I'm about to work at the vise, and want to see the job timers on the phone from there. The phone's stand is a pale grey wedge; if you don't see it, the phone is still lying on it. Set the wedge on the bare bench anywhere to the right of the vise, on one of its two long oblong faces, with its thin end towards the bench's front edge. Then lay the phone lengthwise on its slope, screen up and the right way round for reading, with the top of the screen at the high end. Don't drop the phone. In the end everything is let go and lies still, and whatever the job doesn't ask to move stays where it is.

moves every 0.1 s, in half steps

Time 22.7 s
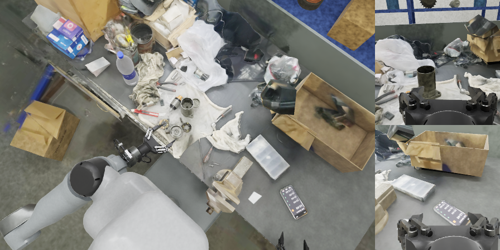C576 R610781208529558576594499466090e501762138 L483785315573532561564500423089e366726217

L490502507
L481504512498500501500
L464508522498498504500e473478530
L451508532496498505500e466472535
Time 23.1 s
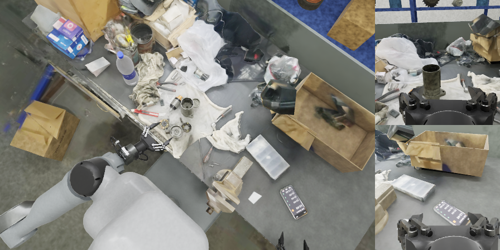C576 R610781208529558576594499466090e501762138 L478785318572533561565499424089e363724220

L443510538495500506500
L440510540495500506500
L438510541498498507500
L437510540498498507500
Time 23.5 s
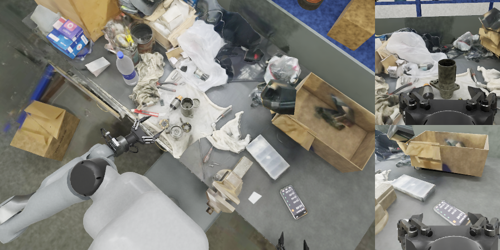C576 R610781208529558576594499466090e501762138 L468786325571537560565499424089e359720224

L437510540495498506500
L438510541496498508500
L438508541498498507500
L437508540496498505500
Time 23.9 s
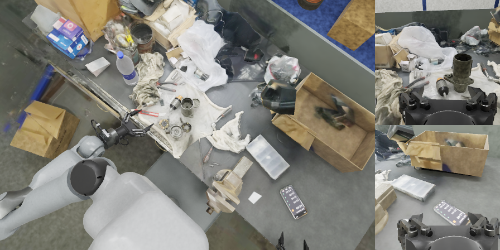C576 R610781208529558576594499466090e501762138 L455788334568542560566499425089e356715227

L436510541495498506500
L436510541495498506500
L436508541498498507500
L436510541496498508500
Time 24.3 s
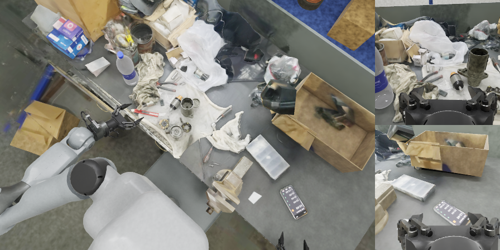C576 R610781208529558576594499466090e501762138 L443789342566546559567499426089e354713230

L436508541495498506500
L437506543496498505500
L434510542496498505500
L436510541495498506500
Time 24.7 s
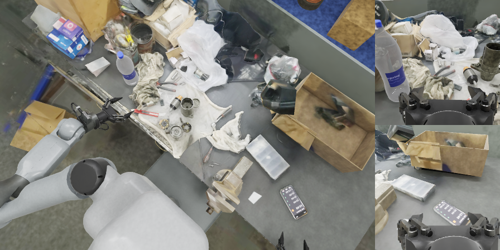C576 R610781208529558576594499466090e501762138 L431790350564550558568499426089e352711235

L436510541495496506500
L437508543496498505500
L436510541495498506500
L434508542495496506500
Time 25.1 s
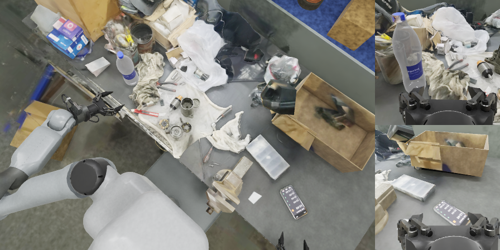C576 R610781208529558576594499466090e501762138 L419792358561554557569499427089e351710241

L436508541496498505500
L436510541496498505500
L435510544495496506500
L438510544495496506500
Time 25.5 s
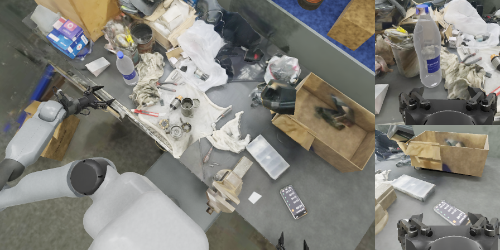C576 R610781208529558576594499466090e501762138 L407794366559558556570499428089e349709247

L438510544496498505500
L437510543496498505500
L436510545496496505500
L438510544496496505500
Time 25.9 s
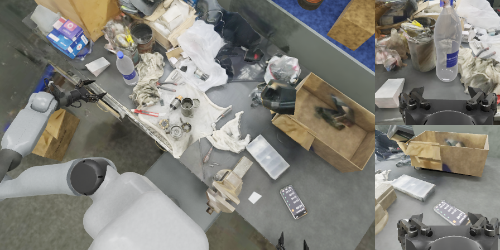C576 R610781208529558576594499466090e501762138 L395796374556562555570499429089e348709255

L440512543496498505500
L437514543496498505500
L438514544496496505500
L437516543494496505500
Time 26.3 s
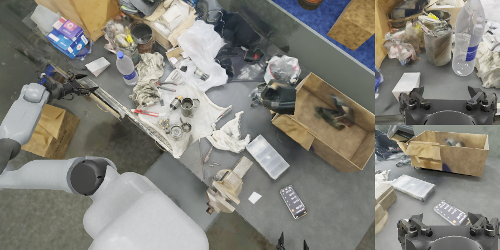C576 R610781208529558576594499466090e501762138 L385798382553565554571500430089e348709263

L440516543494498505500
L438516544496496505500
L437518543496496505500
L438520541495496506500
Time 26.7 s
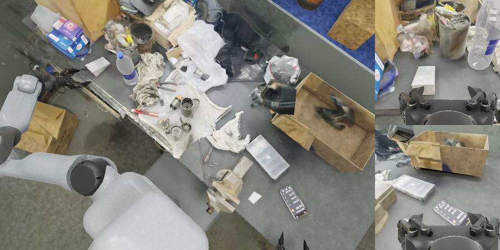C576 R610781208529558576594499466090e501762138 L372801391550569552572500431089e350710275

L446524545496496505500
L460526540495498504500
L472522529
L486520525
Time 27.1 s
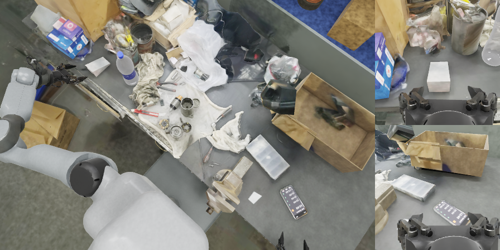C576 R610781208529558576594499466090e501762138 L366805398548571551573500431089e353711285

L496524521
L502522519
L502516516
L501512512498498501500
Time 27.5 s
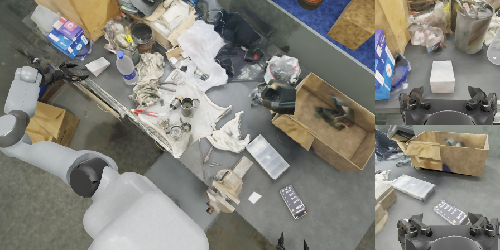C576 R610781208529558576594499466090e501762138 L366810402548572551573500432089e355714291

L500508507
L503506508
L503510508
L504510509
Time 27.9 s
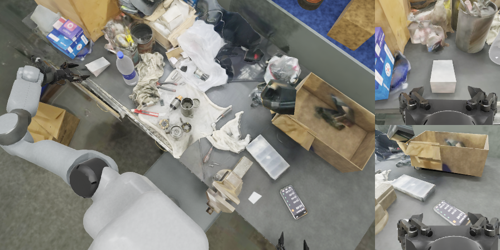C576 R610781208529558576594499466090e501762138 L367812403548572551573499432089e356714292

L504510509
L503504508
hold
hold
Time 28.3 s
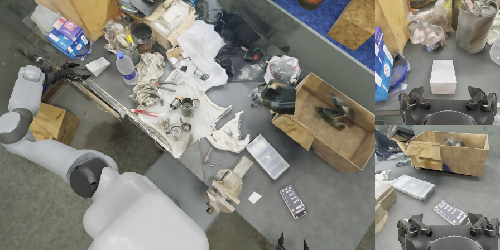C576 R610781208529558576594499466090e501762138 L368812404548572551573499432089e357715294

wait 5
L504508505
L506518508
L512530519
L514536522
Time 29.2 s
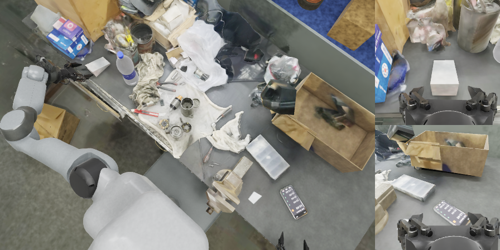C576 R610781208529558576594499466090e501762138 L369817407547572551574499432089e359718296

L510526517
L510522513
L511522512
L513520510
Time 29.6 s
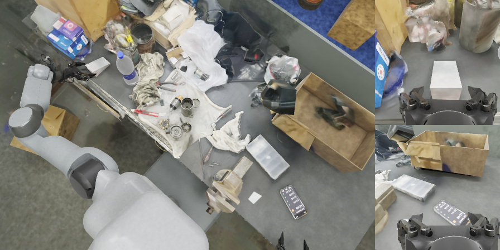C576 R610781208529558576594499466090e501762138 L372821410547572551573500432089e363723300

L509518508
L508514507
L504510502
L504510502
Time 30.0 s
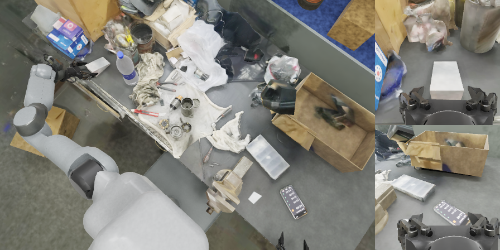C576 R610781208529558576594499466090e501762138 L373823412547572551574500432089e365725302

L507512502
L508514504
L507512502
L503506500
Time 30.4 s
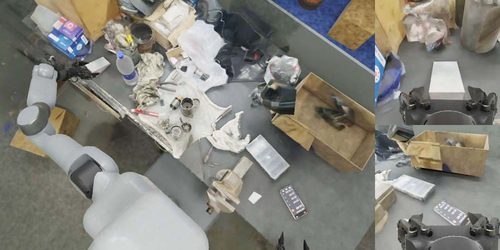C576 R610781208529558576594499466090e501762138 L374825413547572551574500432089e367727303

L500504497
L500504497
L502504496
L502502496
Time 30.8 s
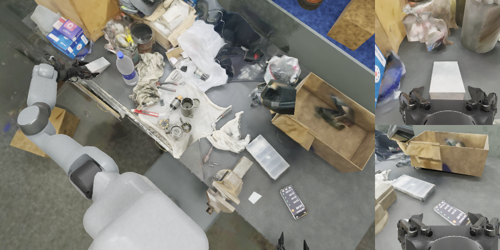C576 R610781208529558576594499466090e501762138 L374825413547572551574500432089e367727303

L502502496
hold
hold
hold
L502502499500500500460
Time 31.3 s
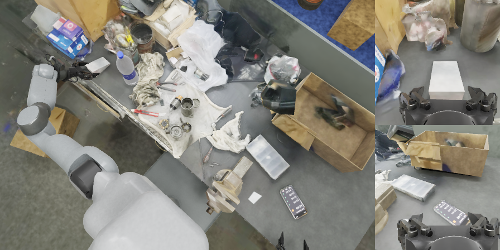C576 R610781208529558576594499466090e501762138 L374825413547572551573500432084e367727303

L502502499500500500460
L502502499500500500465
L500502497500500500485
L499502498500500500485
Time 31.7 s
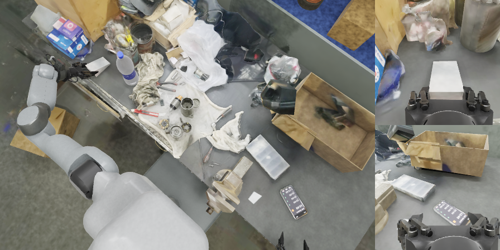C576 R610781208529558576594499466090e501762138 L374825413547572551573500432060e366727303

L499502498500500500485
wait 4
R501498504501498502500 L500490497
R499496508501494502500 L499478496
R499492516500490503500e525468456 L505460486501504502490
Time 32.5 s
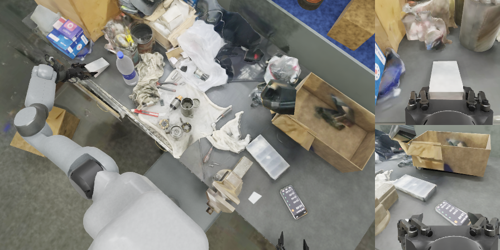C576 R610780209526558577595500468090e503761136 L373823411547572551574500432060e364724301

R500488520501490504500e533458445 L512446476504508502490
R495494516498486507500 L525452456504516502490
R496492521499484506500 L531460444505518504490
R497486530499482506500e558460457 L531462442505518504490
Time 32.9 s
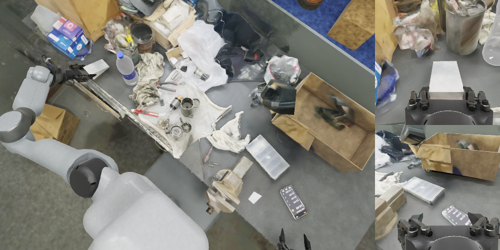C576 R609778214517557580597504477090e511755129 L376814402549572549567504426060e356714292

R498482534500482507500e565450451 L531462439505520504490
R494488532498480507500 L532460443505520504490
R492488533498480507500 L533460445507518502490
R493482538499482506500e566452471 L537460447507518502490
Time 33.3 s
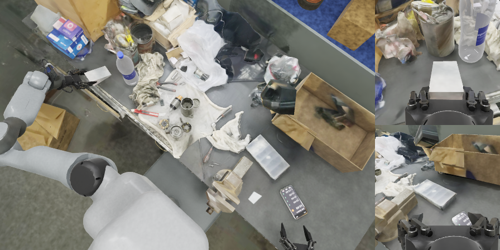C576 R608774221504557582599509489090e523748123 L381807390553572545557509418060e351708281

R497478540500482503500e566444468 L539460446507518502490
R490490533497482502500 L541458449507520502490
R490488533497486502500 L544460449505520504490
R489484536498488501500e550454483 L548462451505518504490
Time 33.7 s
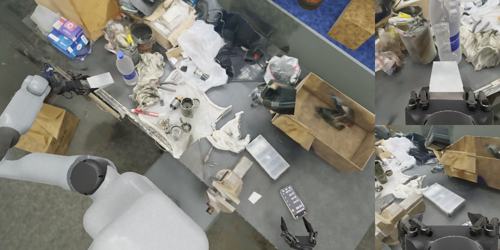C576 R606771228494557582599511499090e533741119 L388800379556572541546514412060e348704271

R490480537500488500500e553444480 L552462453507518502490
R486494531496486501500 L554464455507520502490
R486492531496488501500 L556464458505520504490
R488488534497490500500 L560464460505518504490
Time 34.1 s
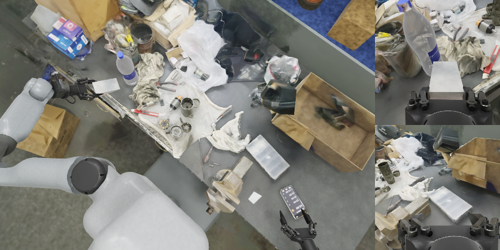C576 R604768235487559580599512507090e542733117 L398794370559572536533518408060e347701264

R489484536498492497500e538460494 L560466460505518504490
R486484535499492496500e534456492 L560468463507518502490
R482492529498492497500 L562468466507520502490
R483492530498494497500 L565468466505520504490
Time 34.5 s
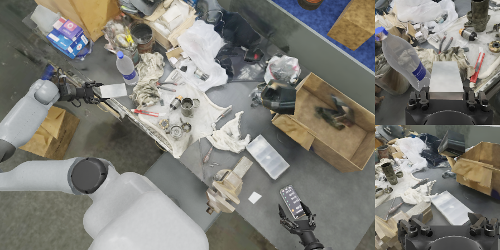C576 R602766241485559579599510511090e548728117 L409788362561573531521523405060e347698260

R481490532498494497500 L566468468505518504490
R482484533498494494500e526468498 L566472468505518504490
R484486535498496494500e525464496 L567472469505518504490
R480492530496496495500 L570472473507518502490
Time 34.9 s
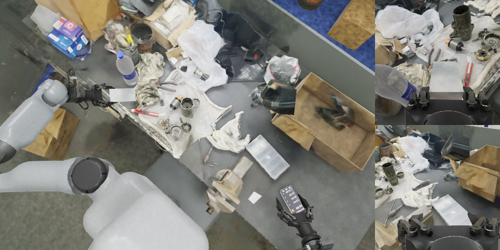C576 R599763248486560578599507513090e552724117 L422783356563573526508527404060e347696259

R479494528498496494500 L571474474507520502490
R479492528500498493500 L571478474505520504490
R480488530500498493500e519470498 L572478476505520504490
R478488531500498493500e523462498 L572478476505518504490
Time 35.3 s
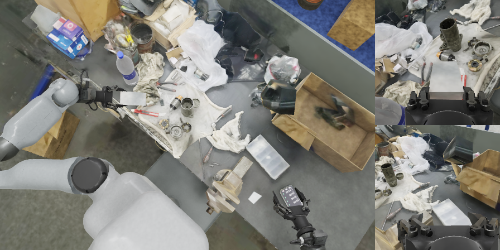C576 R596761254488561578599502513090e555721117 L435779351564574521495530405060e347695263

R478496527497496492500 L573480477505518504490
R476494528498498494500 L574480479507520502490
R478494527498500494500 L574480482507520502490
R477490530500498493500e520470503 L572480483506518505490
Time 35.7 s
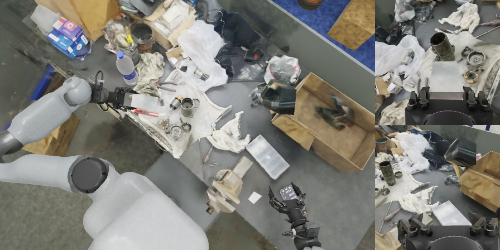C576 R592759259491562578599497513090e558717118 L448776347563576515482533407060e347696270

R477488530501498492500e524464502 L574480482506518505490
R475496526497498492500 L576480481507518502490
R472496526497500492500 L574480482507518502490
R473496528498500491500 L571480481507518502490
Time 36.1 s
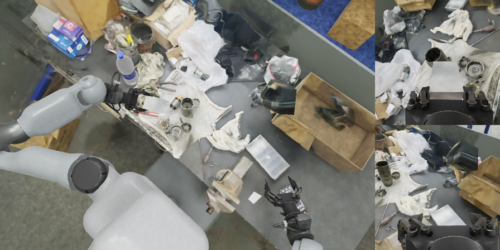C576 R589758265496564577599492512090e562712119 L463773343563577511470536412060e350696281

R474492529501498492500e524470509 L573480480507520502490
R477490530501498492500e528464511 L571482481505520504490
R474498525498498491500 L572480483505518504490
R472498526498498491500 L571480481507518502490
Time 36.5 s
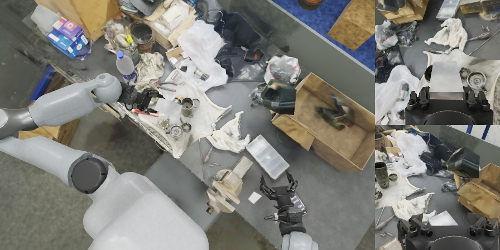C576 R585756270500563578598485512090e567708121 L477770340561579506458538418060e354696295

R472496526497500492500 L573480480507518502490
R473494528500500493500 L571482481505518504490
R473490530501498492500 L572480483507518502490
R474492529500498493500e535464526 L570480483507518502490
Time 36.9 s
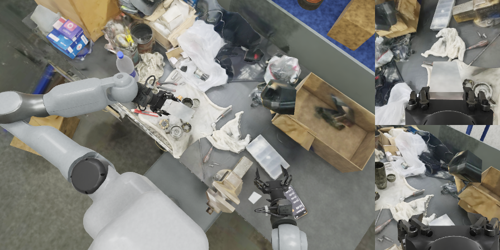C576 R581755276505563578597480510090e572704125 L491767336560580501447540425060e363695310

R474492529498496491500e537460530 L568480484505518504490
R472496526498496491500 L569482485506518505490
R472496526500498493500 L569482485508518504490
R470496527500498493500 L570480483505518504490
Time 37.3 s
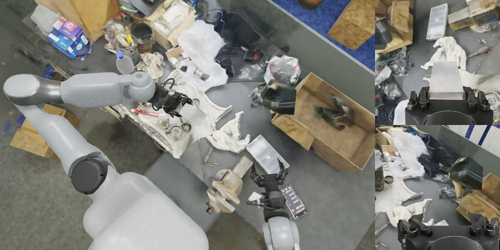C576 R578753281509562578596474510090e579697131 L504764332557582497437541434060e375693324

R472498529500496493500 L569480485505516504490
R472498529500496493500 L570480487507516502490
R475498526498496494500 L569482485505518504490
R472498526498494494500 L569482485505518504490
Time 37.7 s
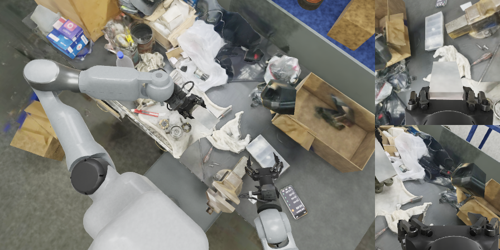C576 R574751287510561578595470511090e586690140 L518761328554584493428541445060e391689336

R473496528498496494500 L569480488507516502490
R473494528498496494500 L569480485505516504490
R473492530500494493500 L569480485505516504490
R476492531499494496500 L570480487507516502490
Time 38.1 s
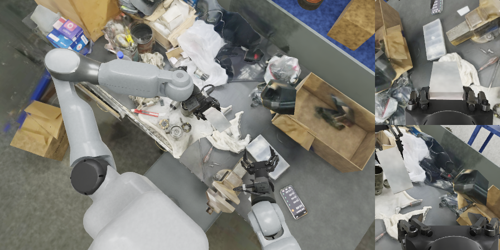C576 R570750292511561578593466513090e591684149 L532758325550586490421541455060e408685343

R474494529499494496500 L570480487505516504490e587462519
R482492529498496494500 L570480487505518504490e589460515
R480496527498496497500e514450555 L570482490508516504490
R484494525499494496500e509450548 L567484489506514505490
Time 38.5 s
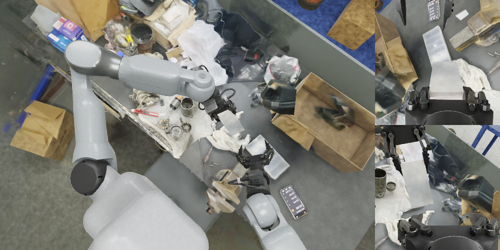C576 R566748298511562578592464516090e594677159 L545755321546588487414540467060e425679346

R492492519498496494500 L559484488505514504490
R495492514 L545484496503510500490
R494494512500498497500 L536488498503508500490
R497494510 L532490496503506500490
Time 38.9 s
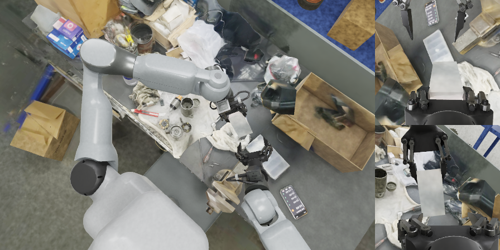C576 R564748300511562578591463517090e595672164 L554753319543589485412539475060e435676346

R497496510e496468515 L531490494503506500490
R498496507e495464516 L525490496503506500490
R501496504 L520490497
R501496504500498497500 L514492499
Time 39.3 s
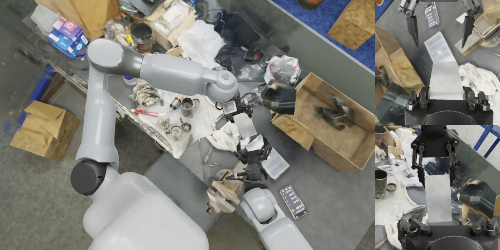C576 R564747301511562578591462517090e595668166 L558752318543589485411539478060e441675345

R501498504 L512494499501502502490
R500498503e494476509 L512494499
R500496503e493472510 L513492498502504499490
R501496504 L512492499
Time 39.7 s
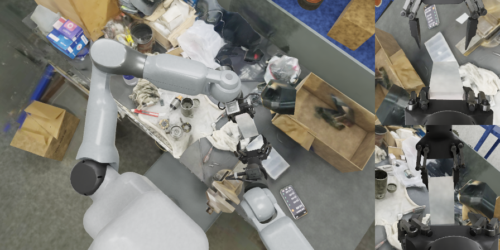C576 R563747302510562578591462518090e594665167 L560751318542590485410539480060e443675345

R501496504 L513494498503502500490
R500498503 L510494497
L506494498
Re496486505 L502496503
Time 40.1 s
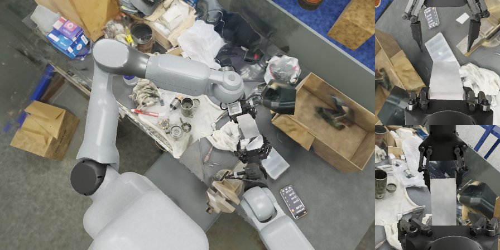C576 R563747302510562578591462518090e594664168 L561751317541590485410538481060e445674345

Re495486504 L501496502
hold
hold
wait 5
R502506509
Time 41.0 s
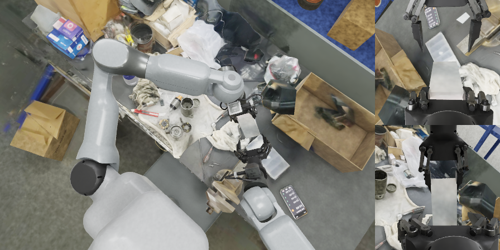C576 R564747302511561578591462518090e594663170 L561751318541590485410539481060e445674345

R502510519
R501524532
R498530537
R498528527497496500500
